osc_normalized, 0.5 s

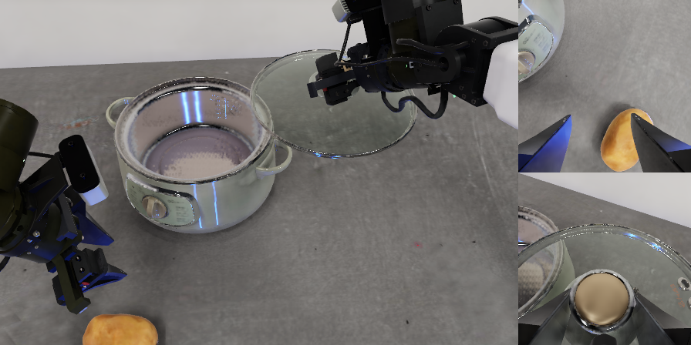R 493 -108 225, 72 33 -60, 41 -91 -1, 45. L 260 176 157, 24 -43 -87, -91 -42 -4, 47. Camera -35 24 610, 68 -3 -74, -5 -100 0

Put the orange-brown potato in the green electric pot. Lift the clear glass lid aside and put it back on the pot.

[-0.006, -0.334, 0.009, 0.002, 0.002, -0.120, 1.00, -0.065, 0.094, -0.091, -0.014, 0.003, -0.247, -0.33]
